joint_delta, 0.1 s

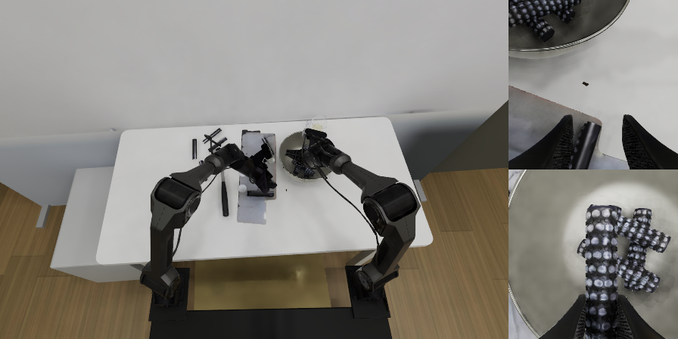R joints 26 105 -70 -10 38 49, 397 -149 120, 42 5 -91, -25 -96 -16, 20. L joints -29 118 -79 -52 48 73, 333 -28 96, -4 -64 -77, -93 -26 26, 39. Camera -131 38 1007, 49 -1 -87, -3 -100 -1

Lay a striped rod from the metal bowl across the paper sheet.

R483405608700320453494 L508495428414570291501
